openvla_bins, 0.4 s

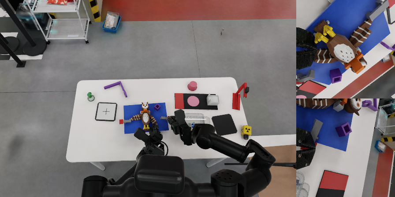R 145 122 1260, -24 -30 92, 95 -29 15, 0. L 34 172 1243, -1 -38 93, 62 -73 -29, 0. Camera 1280, 1 -45 -89

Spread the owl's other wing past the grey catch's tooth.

128 128 128 128 128 128 0 134 107 136 128 128 128 0
